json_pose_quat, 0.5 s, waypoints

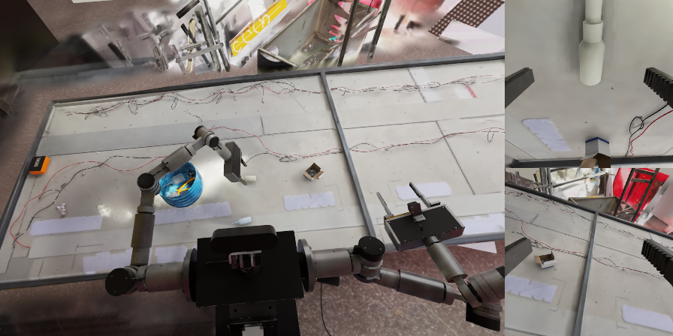R 176 -467 431, 93 3 -35, 13 -96 26, 92. L 454 -4 70, -2 -35 -94, 100 -8 0, 92. Camera -94 -22 1174, 46 -2 -89, -8 -100 -2
{"right": {"position": [0.176, -0.467, 0.431], "rotation": [0.071, 0.812, 0.132, 0.564], "gripper": 0.092}, "left": {"position": [0.454, -0.004, 0.070], "rotation": [0.123, 0.722, 0.669, -0.130], "gripper": 0.092}}

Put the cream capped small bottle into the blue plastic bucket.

{"left": {"position": [0.456, -0.009, 0.060], "rotation": [0.124, 0.723, 0.667, -0.131], "gripper": 0.079}}
